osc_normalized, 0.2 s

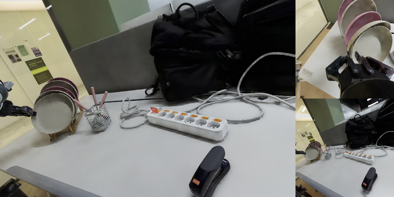R 439 574 161, 68 29 -67, 32 -94 -9, 30. Camera 104 -325 356, 78 49 -38, 41 -87 -29

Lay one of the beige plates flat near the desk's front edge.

[0.022, 0.012, -0.022, -0.002, 0.001, 0.007, 0.99]
